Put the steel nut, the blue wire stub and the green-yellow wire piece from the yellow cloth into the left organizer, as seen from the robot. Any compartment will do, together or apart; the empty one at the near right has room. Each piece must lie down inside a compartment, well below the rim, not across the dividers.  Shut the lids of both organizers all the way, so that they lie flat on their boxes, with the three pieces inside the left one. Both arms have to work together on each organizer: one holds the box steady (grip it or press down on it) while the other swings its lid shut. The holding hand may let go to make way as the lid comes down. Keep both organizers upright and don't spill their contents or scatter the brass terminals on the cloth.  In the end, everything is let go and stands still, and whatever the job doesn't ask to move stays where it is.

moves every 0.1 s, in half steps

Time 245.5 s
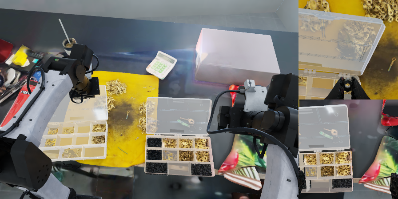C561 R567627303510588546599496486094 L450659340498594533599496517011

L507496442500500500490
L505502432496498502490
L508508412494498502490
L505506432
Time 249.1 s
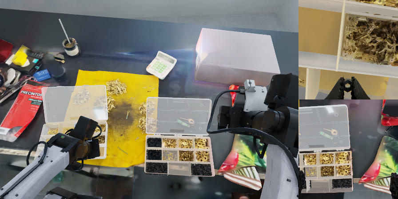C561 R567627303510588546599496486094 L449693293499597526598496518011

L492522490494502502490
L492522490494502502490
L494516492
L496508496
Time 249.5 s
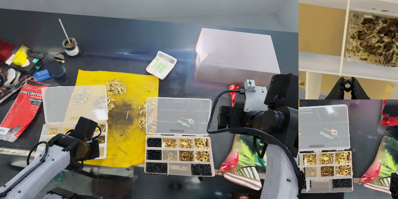C561 R567627303510588546599496486094 L448695293499597524598497517011

L498506496
L498504496
L498504494
L498502494
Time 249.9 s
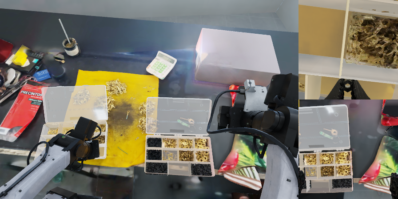C561 R567627303510588546599496486094 L448695293499597524599497517011

L498502494
L498502494
L498502494
L498502496
L500500496
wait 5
L500500498498500500514
L500500496498500500506
hold
hold
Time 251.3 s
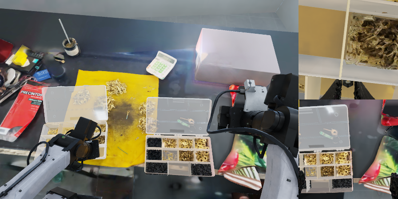C561 R567627303510588546599496486094 L448695293499597524599497517017

hold
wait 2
L500482498
L500466498
L502434498
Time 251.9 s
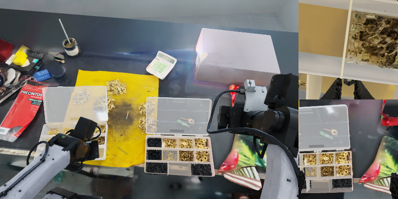C561 R567627303510588546599496486094 L447694291498598521599499517016

L504404504
L525396531506504498500
L543404554504510498500
L557440567498514498500
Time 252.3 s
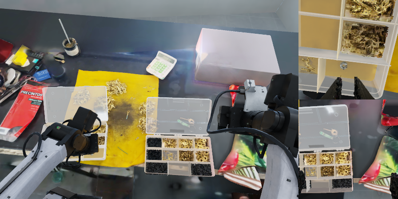C561 R567627303510588546599496486094 L450681295498598521599499514016

L561472573494516498500
L562490575496516496500
L566490581498518496500
L570484587502520494500
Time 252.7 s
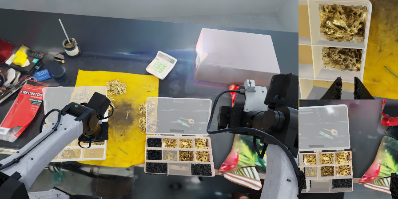C561 R567627303510588546599496486094 L458682305497599513600502507016

L574484591502522494500
L572486587502522494500
L572490585500524494500
L572492581498524494500
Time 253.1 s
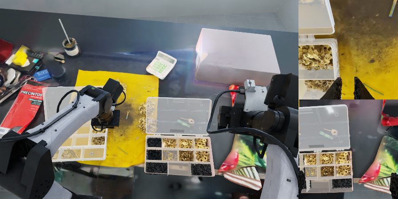C561 R567627303510588546599496486094 L467682317499599511600501499016

L572494579496524494500
L572494577496524494500
L569496573496524496500
L550494548496520496500
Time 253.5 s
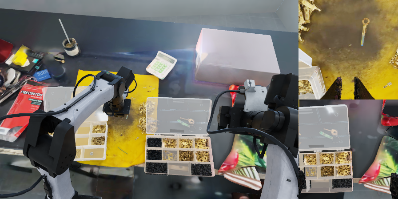C561 R567627303510588546599496486094 L477682329501600508599500490016

L535512530498516496500
L525526519498512496500
L525534525500510496500
L527530527502510496500
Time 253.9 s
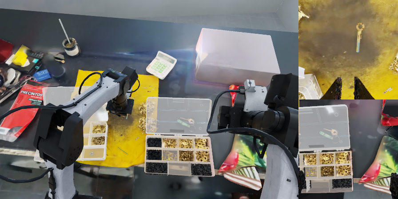C561 R567627303510588546599496486094 L478687330500600502599501486016

L527524531506508494500
L530516535512506491500
L530516537514506491500
L530518535514506491500
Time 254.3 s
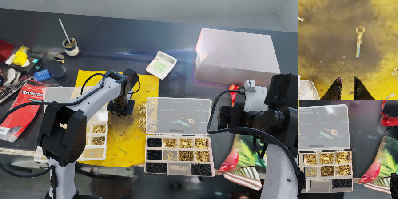C561 R567627303510588546599496486094 L478689331500600502599501485016

L525524531510506492500
L523528527508506494500
L523530523508506494500
L521528521508506494500
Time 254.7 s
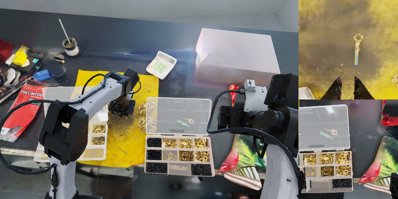C561 R567627303510588546599496486094 L479692332500600503599500485016

L521520519508504494500
L521516521508504494500
L519514521508504494500
L519514519508504494500
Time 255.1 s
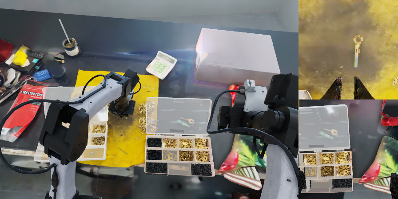C561 R567627303510588546599496486094 L479693332501600503599500485016

L519514517506504494500
L519512517506504496500
L517510515506504496500
L515504511506504496500
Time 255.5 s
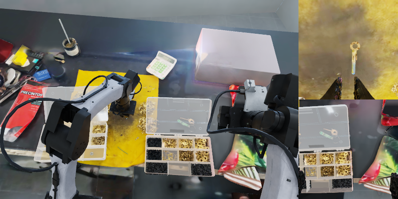C561 R567627303510588546599496486094 L480695333502600504599499484016

L510498510504504496500
L504496506
L502496502
hold
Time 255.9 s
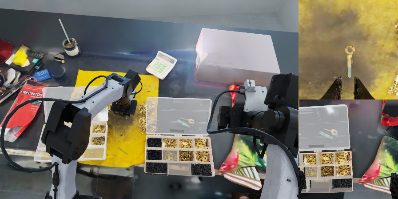C561 R567627303510588546599496486094 L481695334503600506598498482016

hold
hold
hold
hold
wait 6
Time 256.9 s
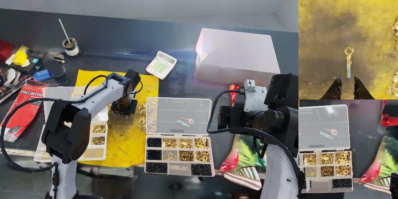C561 R567627303510588546599496486094 L481694334504600506598497482016

hold
L500510498500498502517
L502516498500498502517
L502522498500498502510
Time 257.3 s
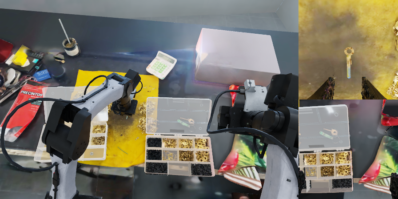C561 R567627303510588546599496486094 L481695334503600506598498482032

L502520500
L502522500
L502524502
L502528502
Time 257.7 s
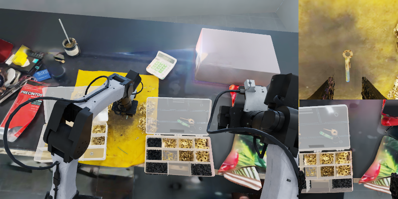C561 R567627303510588546599496486094 L482696334503600506598498482033

L500530500
L498526498
L498522496
L496520494
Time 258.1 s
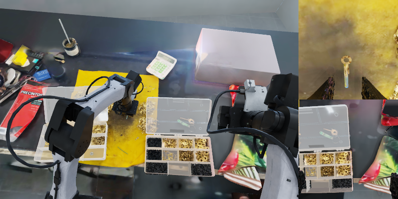C561 R567627303510588546599496486094 L482697335504600506598497482033

L496518492
L496518492
L496518492
L496514494
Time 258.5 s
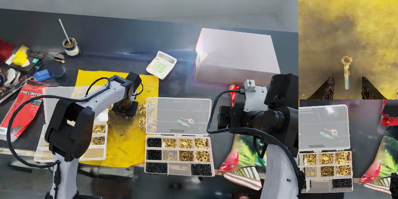C561 R567627303510588546599496486094 L482699334504600506598498482033

L498508498
L498504500
hold
hold
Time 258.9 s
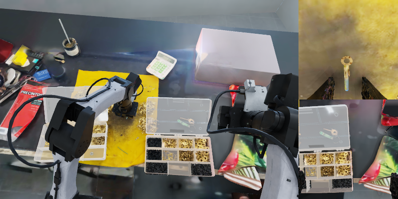C561 R567627303510588546599496486094 L482699334503600506598498483033

L498502496
L498502498
L498502498
hold
L498502496
hold
L498502498
L498502498498502500467
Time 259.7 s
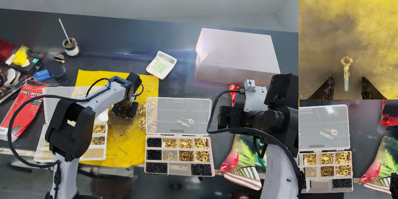C561 R567627303510588546599496486094 L482699334503600506599498483023

L498502496498502500467
L498502498498502500486
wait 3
L500476498
L500452498
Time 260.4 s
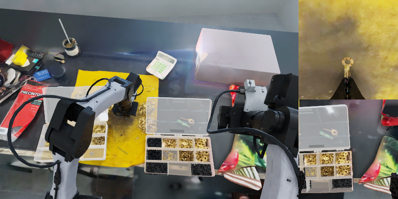C561 R567627303510588546599496486094 L482699335503600507599498483003

L500426498
L500402498
L504408506
L504424504
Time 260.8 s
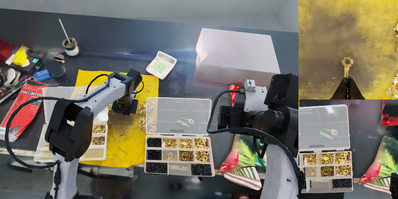C561 R567627303510588546599496486094 L482694334501600504599499483003

L502440500
L502444502506500496497
L506444506508500494497
L506448510508500494497
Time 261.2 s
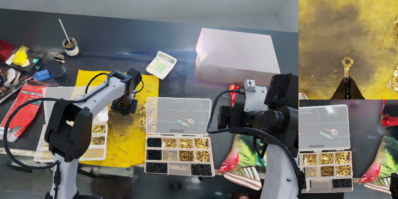C561 R567627303510588546599496486094 L481691333501600503599500483003

L506456510508500494497
L504474506506500496497
L500494500
L498506498
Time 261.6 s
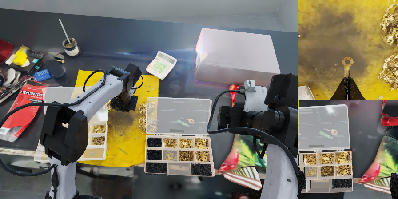C561 R567627303510588546599496486094 L482686335503600507599498483004

L498510498
L498510498
L498508498
L498508498
L498508498
L498508498
L498508498
L498508500
L500506502
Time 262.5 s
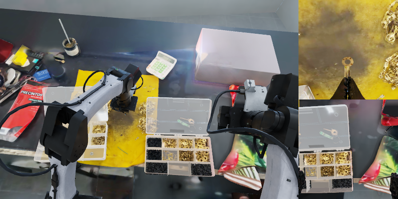C561 R567627303510588546599496486094 L482686334503600506598498483004

L502504502
L502504502
L500504502
L500504504
L502504504
L502502504
L502502504
L500502504
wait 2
L489498478500516500497
L478494455500532500497
L467486433500544500497
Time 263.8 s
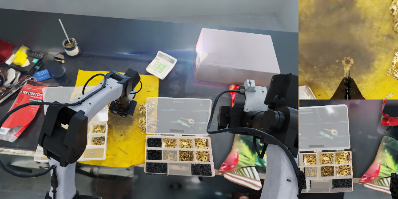C561 R567627303510588546599496486094 L479690329502600501597499475003

L469462437506550498497
L474450447512554493497
L472456447510556494497
L469466439508556496497
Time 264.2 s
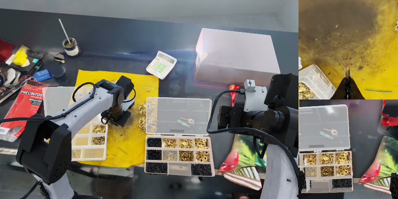C561 R567627303510588546599496486094 L473686317504600502588498452003

L467470437506556496497
L467470437506556496497
L469470439506558496497
L469472437506558496497
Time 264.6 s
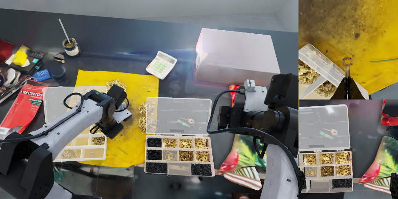C561 R567627303510588546599496486094 L467683306505600501572497430003

L467474433506558498497
L465474432504556498497
L465476432504556498497
L459480440502558500497
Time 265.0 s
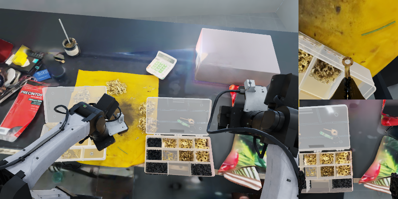C561 R567627303510588546599496486094 L461680297508600503551499414004

L451488442498558502497
L442498453496558504497
L432508461494556504497
L447528470494542504497
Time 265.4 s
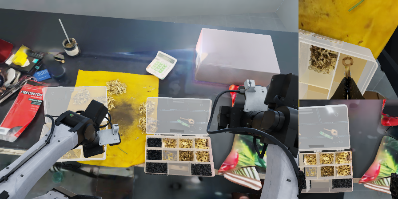C561 R567627303510588546599496486094 L453681291508600501527499404003

L467540478496532502497
L485542487498522502497
L494536500504512500497
L496528508506504500497
